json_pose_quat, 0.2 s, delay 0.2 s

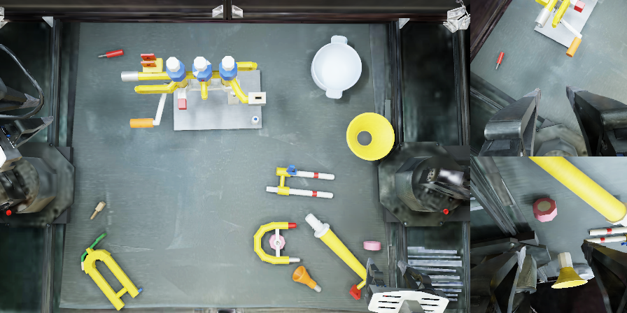R -175 -348 101, 47 2 -88, 11 99 8, 62. L 118 301 307, 33 -48 -81, -82 -57 0, 28. Camera 1 -5 857, 8 -2 -100, 0 -100 2
{"right": {"position": [-0.175, -0.348, 0.101], "rotation": [0.242, 0.062, 0.968, 0.024], "gripper": 0.062}, "left": {"position": [0.118, 0.301, 0.307], "rotation": [0.145, 0.842, -0.441, 0.273], "gripper": 0.028}}

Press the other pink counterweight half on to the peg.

{"right": {"position": [-0.190, -0.354, 0.077], "rotation": [0.259, -0.010, 0.966, 0.004]}, "left": {"rotation": [0.145, 0.843, -0.441, 0.273], "gripper": 0.029}}
